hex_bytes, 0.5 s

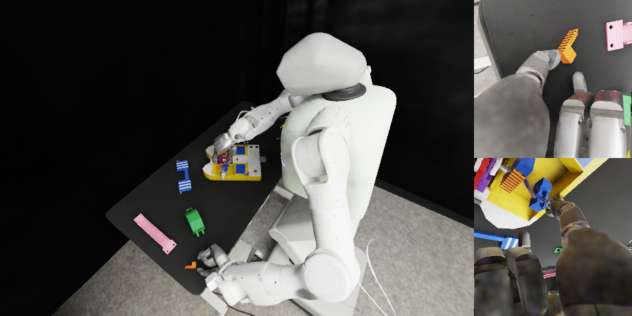R -74 828 730, -7 100 1, 100 7 -1, 47, tips -51 -69 199, -48 -126 200, -24 -79 96, -4 -83 91, 16 -88 80. L -149 909 259, -87 49 -2, -9 -11 99, 29, tips -44 76 197, -44 113 197, -25 76 100, -5 79 94, 14 83 85. Camera 935, 0 74 67, 100 0 0

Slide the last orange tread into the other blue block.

8008008008008008007A98008008008008008008008008008008008008008008007FC7EE8927FE7EF7E7B38800800800800800800800800800800800800800800800
